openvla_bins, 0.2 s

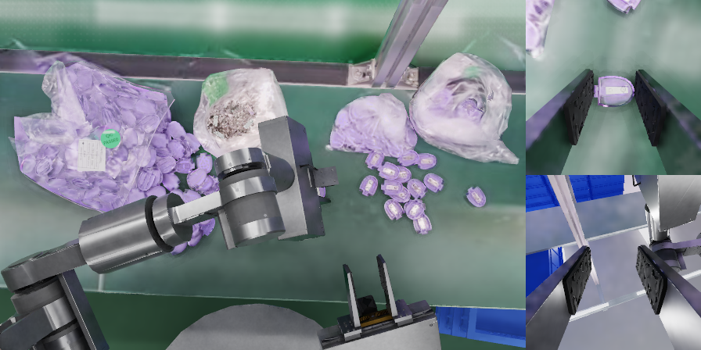R 139 131 879, -22 -88 -42, -96 26 -4, 40. L 90 22 1038, 37 11 92, 17 97 -19, 33. Camera 1041, 0 -19 -98

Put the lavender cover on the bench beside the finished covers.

128 128 128 128 128 128 107 128 128 128 128 128 128 126
